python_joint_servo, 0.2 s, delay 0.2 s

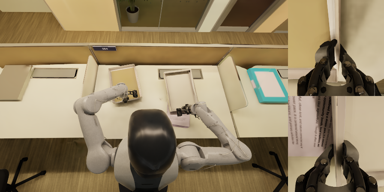R joints 67 1 -73 -115 -63 -56 28, 354 -373 62, 23 17 -96, 96 12 25, 12. L joints 146 73 -121 -86 -10 -27 -38, 444 178 55, 0 0 -100, -98 -20 0, 2. Camera 80 18 1106, 37 -1 -93, -1 -100 1
right.servo_j([1.167, 0.017, -1.277, -2.004, -1.106, -0.984, 0.490])
right.gripper.move(0.012)
left.servo_j([2.542, 1.274, -2.114, -1.507, -0.170, -0.480, -0.664])
left.gripper.move(0.002)

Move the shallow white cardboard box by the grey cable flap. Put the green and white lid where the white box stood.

right.servo_j([0.325, 0.063, -0.433, -1.968, -1.183, -1.002, 0.392])
right.gripper.move(0.000)
left.servo_j([2.550, 1.293, -2.126, -1.503, -0.180, -0.472, -0.669])
left.gripper.move(0.000)
